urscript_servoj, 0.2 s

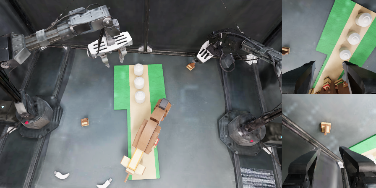R joints -59 -1 24 6 52 155, 327 -257 113, 17 19 -97, -79 61 -2, 39. L joints 26 7 -14 1 96 -96, 169 113 252, 0 0 -100, 51 -86 0, 46. Camera -260 -17 867, 44 2 -90, 8 -100 1
servoj([-1.0235, -0.0241, 0.4243, 0.0961, 0.9025, 2.7086]) # right
rq_move(97) # right
servoj([0.4508, 0.1297, -0.2499, 0.0107, 1.6818, -1.6744]) # left
rq_move(69) # left

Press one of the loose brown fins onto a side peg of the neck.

servoj([-1.0461, -0.0079, 0.4411, 0.0968, 0.8650, 2.8241]) # right
rq_move(102) # right
rq_move(66) # left
